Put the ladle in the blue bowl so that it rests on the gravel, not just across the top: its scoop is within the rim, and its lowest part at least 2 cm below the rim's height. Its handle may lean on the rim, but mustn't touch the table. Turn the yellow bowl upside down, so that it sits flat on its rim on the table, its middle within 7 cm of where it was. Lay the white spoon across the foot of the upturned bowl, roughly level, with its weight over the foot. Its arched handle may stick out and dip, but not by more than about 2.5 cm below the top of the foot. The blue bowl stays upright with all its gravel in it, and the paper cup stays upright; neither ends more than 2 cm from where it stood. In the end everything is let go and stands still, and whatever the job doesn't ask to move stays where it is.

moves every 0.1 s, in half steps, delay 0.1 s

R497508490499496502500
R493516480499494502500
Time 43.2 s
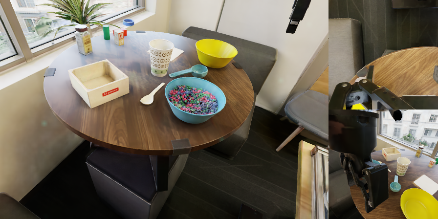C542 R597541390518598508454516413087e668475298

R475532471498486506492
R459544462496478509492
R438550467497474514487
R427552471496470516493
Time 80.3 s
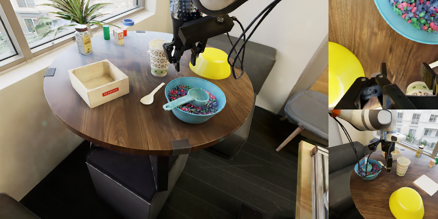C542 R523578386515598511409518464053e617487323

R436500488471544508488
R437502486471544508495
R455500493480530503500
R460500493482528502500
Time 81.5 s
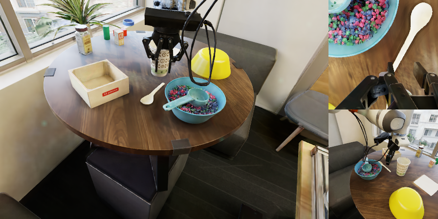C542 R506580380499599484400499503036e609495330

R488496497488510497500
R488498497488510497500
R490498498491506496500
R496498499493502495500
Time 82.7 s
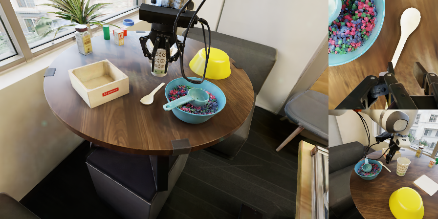C542 R504580379497597478400499509036e607497332

hold
hold
hold
R504498501
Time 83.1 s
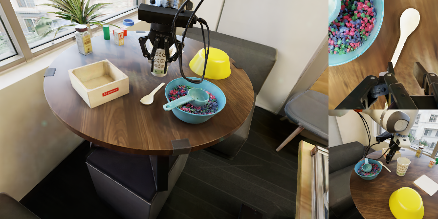C542 R503580379497597478400499509036e607498332

R504500501
R505510498
R504522495503500497500
R505546487
R505566481501500496500
R503574482
R500574483
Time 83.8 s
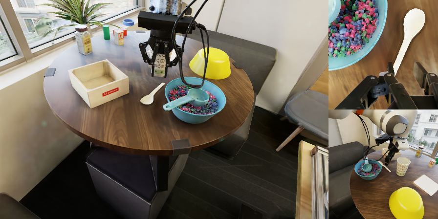C542 R504586377500597477400502508036e606499333

R501560487
R500546489
R500530494
R500520496
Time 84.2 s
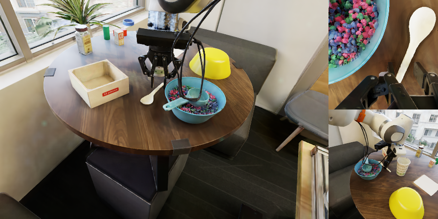C542 R504594376501597476400503508036e605500333

R499512497504502501464
R499510497504502501464
R499508497504502501467
R499508497504502501478
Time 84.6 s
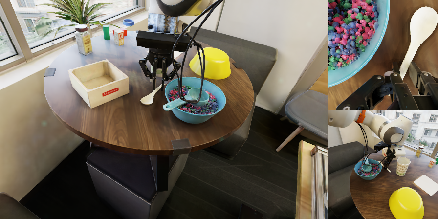C542 R504594375501597476400503508012e605500333

R500508500504502501488
R500508500504502501492
R500508500504502501492
R503508499504502501492
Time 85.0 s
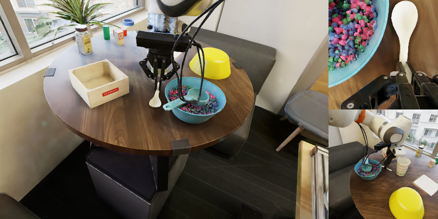C542 R504594375500597477400502508008e605500332

R504508500
R507508498
R507508498
R507508498
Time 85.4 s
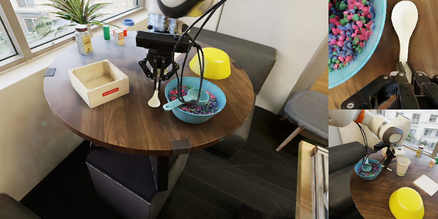C542 R503594375499598478400501509008e605499332

R505498498
R503488499
R497458497
R493430495
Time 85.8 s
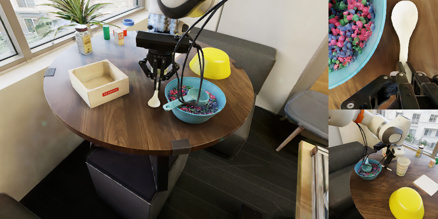C542 R503594375499598479400501509008e605499332

R487398495
R484374496
R488382497
R492402499
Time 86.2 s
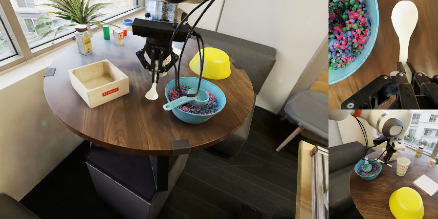C542 R501582374498598479400500510008e606498331

R497436501
R501462503
R503476503
R503480503
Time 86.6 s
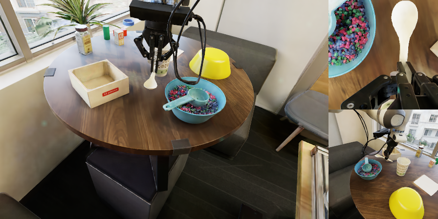C542 R500576374498598479400500510008e606498330

R503480503
R501480503
R499482504
R497488503
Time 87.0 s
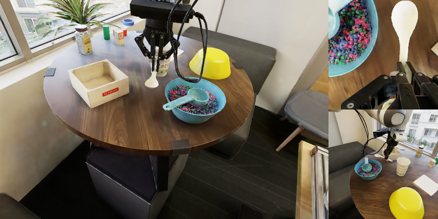C542 R501574374499598479400501509008e606498331

R495496502
R495502502
R497504501
hold
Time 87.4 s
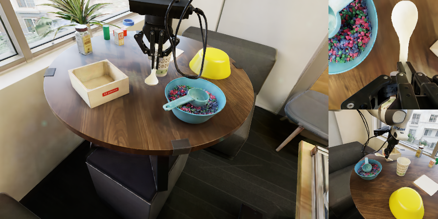C542 R500574374500598478400502509008e605499331

hold
hold
R501496498
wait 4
R503488499
R503478499500496500492
R507456503500490500492
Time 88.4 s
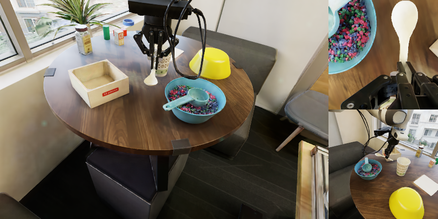C542 R500573374500598478400502509008e605499331

R513436510500482500492
R531424531499468502492
R546420552501458503492
R558440570501454503492
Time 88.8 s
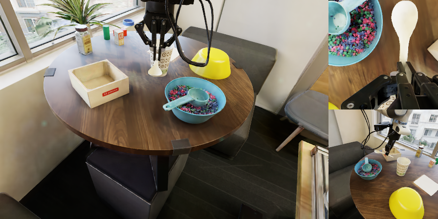C542 R503564376503598478400502498008e605499332

R566460578499456502492
R566478578500458500492
R565490575500458500492
R563496574500458500492
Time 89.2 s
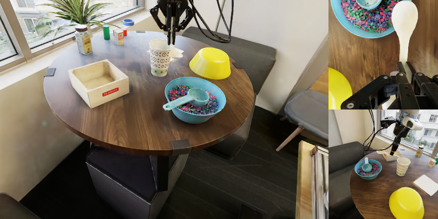C542 R513558388507598479402502479008e607499336

R563498574499458502492
R545500554499468502492
R546502557501468503492
R550502558502466501492
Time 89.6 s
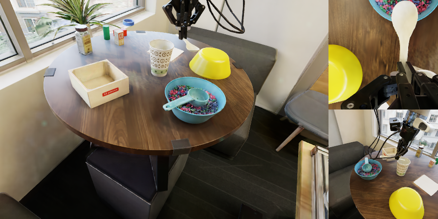C542 R521558397509597480407501464008e609499339

R559502568502462501492
R548500553500470500492
R551502557499468502492
R554504560499464502492
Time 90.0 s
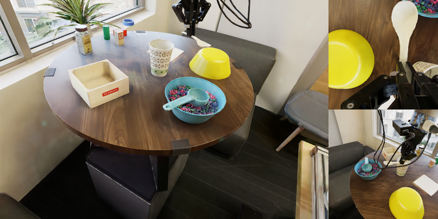C542 R529558405512598482413502451008e611499341

R561506569500460500492
R566514573500460500492
R568524574500458500492
R562532572500458500492
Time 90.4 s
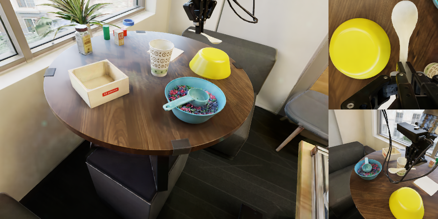C542 R538558415515598484423502437008e613499343

R561544569500458500492
R557554569501458503492
R539546554501466503492
R529540541501472503492
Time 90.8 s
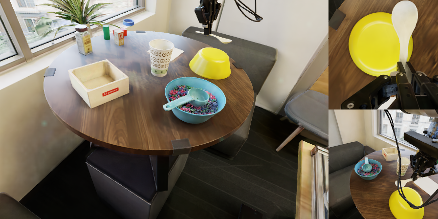C542 R547563424519597486435501424008e615500346

R521534534503476503492
R510532523503482503492
R506532517503488503492
R504538512503490503492
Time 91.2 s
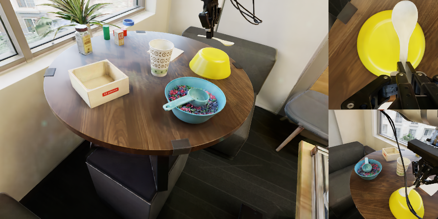C542 R550567427519597486440501420008e616500347

R502546512503492503492
R503550510503492503492
R503552510503492503492
R503546510503494503492
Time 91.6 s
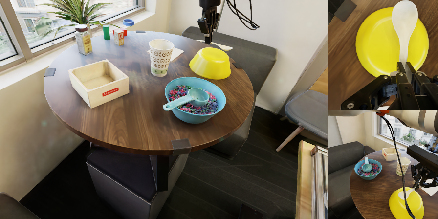C542 R550573427519597486440501420008e616500347

R503540510503494503492
R503528510503494503492
R503520510503494503492
R501516509503494503527
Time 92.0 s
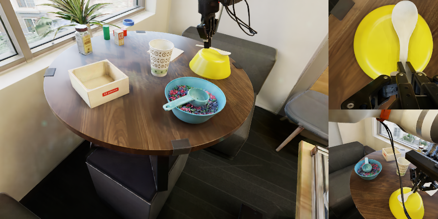C542 R550576427519597486440501420008e616500347

R500514511503494503527
R500512511505494504525
R500512511505494504515
R501500509503494503507
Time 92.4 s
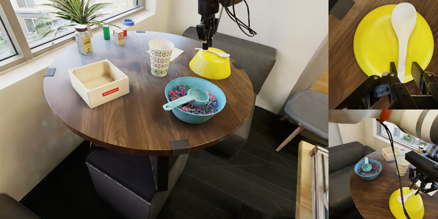C542 R550577427519597487440501420035e616500347

R503488508504494501500
R502458507504494501508
R502428505503494503505
R503404503501496503510
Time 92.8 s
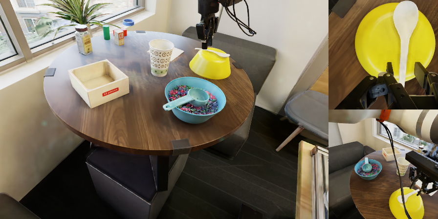C542 R549574428519598488441501419043e616499347

R504394500500496500505
R504410501500496500508
R501432503
R500462504
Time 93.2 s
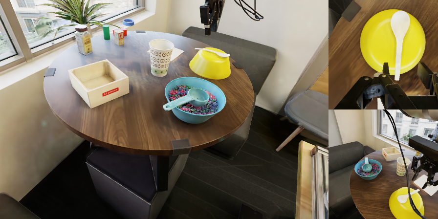C542 R550560428518598489441502419050e617499346

R500484504
R500496504
R500502504
R500502506
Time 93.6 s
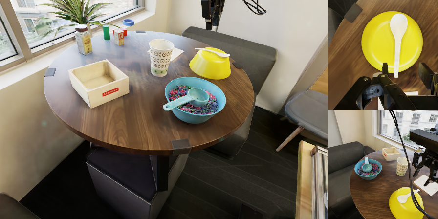C542 R550558428518598489441502419050e617499346

R500502506
R500502506
R500502506
hold
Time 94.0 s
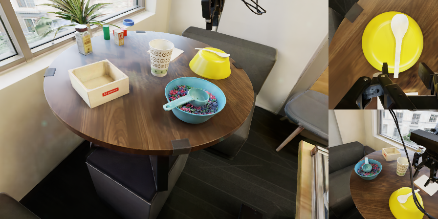C542 R550558428519598489443502418050e616499347

hold
hold
hold
hold
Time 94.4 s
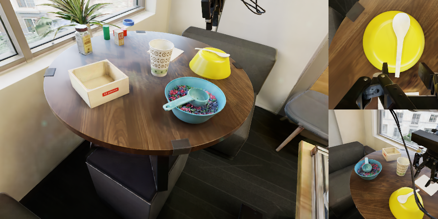C542 R550558429519598489443502418050e616500347

hold
hold
hold
hold
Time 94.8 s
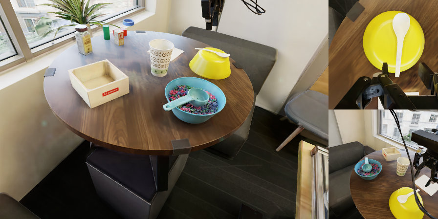C542 R550558429519598489443502418050e616500347

hold
hold
hold
hold
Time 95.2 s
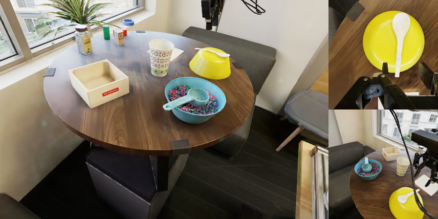C542 R550558429519598489443502418050e616500347

hold
hold
hold
hold
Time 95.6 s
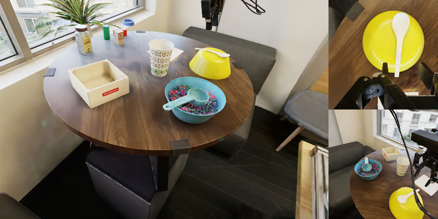C542 R550558428519598489443501418050e616500347

done
